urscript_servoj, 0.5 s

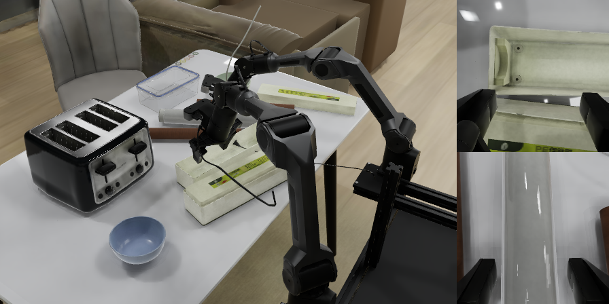R joints 6 135 -112 15 38 -26, 574 -200 34, 47 22 -85, 43 -90 0, 58. L joints -33 116 -95 9 57 -27, 395 59 127, 34 -9 -94, -25 -97 0, 71. Camera -233 948 939, 43 -67 -60, -84 -54 0
servoj([0.0982, 2.3563, -1.9521, 0.2615, 0.6636, -0.4464]) # right
rq_move(87) # right
servoj([-0.5713, 2.0173, -1.6626, 0.1506, 0.9994, -0.4762]) # left
rq_move(50) # left

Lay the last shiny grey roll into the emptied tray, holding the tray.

servoj([0.1000, 2.3561, -1.9503, 0.2623, 0.6646, -0.4467]) # right
rq_move(178) # right
servoj([-0.5701, 2.0178, -1.6618, 0.1490, 1.0123, -0.4760]) # left
rq_move(51) # left
